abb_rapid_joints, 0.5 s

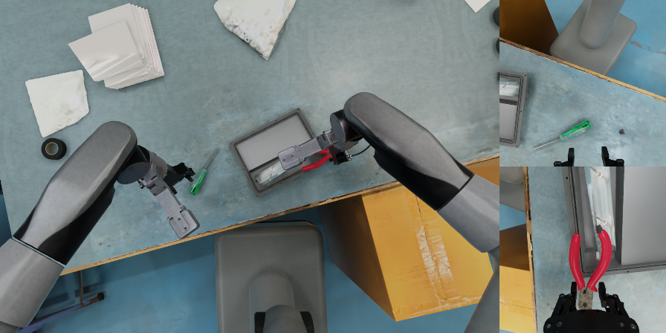R joints 100 21 -119 -70 27 22 74, 464 -130 76, -11 -4 -99, 93 34 -12, 33. L joints -118 46 139 -87 -24 -29 -67, 390 251 115, -20 -17 -96, -59 81 -3, 42. Camera 381 81 908, 6 0 -100, -2 -100 0
T_ROB_R: MoveAbsJ [99.8,21.0,-118.7,-69.5,26.5,21.9,74.2], vmax, fine, tool0;
T_ROB_R: g_MoveTo 33.3;
T_ROB_L: MoveAbsJ [-117.9,45.9,138.6,-86.9,-24.2,-28.8,-66.5], vmax, fine, tool0;
T_ROB_L: g_MoveTo 42.5;

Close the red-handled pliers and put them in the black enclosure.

T_ROB_R: MoveAbsJ [100.2,9.0,-121.4,-63.6,31.9,19.4,75.1], vmax, fine, tool0;
T_ROB_R: g_MoveTo 0.0;
T_ROB_L: g_MoveTo 43.6;
